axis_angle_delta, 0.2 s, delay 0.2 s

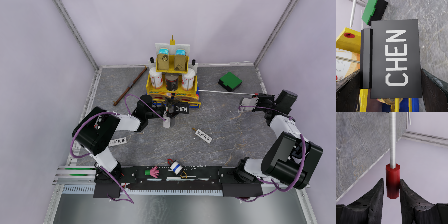R 373 -433 156, 86 16 -48, 49 -6 87, 15. L 322 -8 132, 20 -96 -18, -58 3 -81, 64. Camera -108 16 857, 49 3 -87, 1 -100 -3

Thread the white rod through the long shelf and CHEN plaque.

right position: 0.3 1.8 -0.1; rotation: 0.17 -0.36 -0.92 0.7; gripper: 0.0
left gripper: 2.3
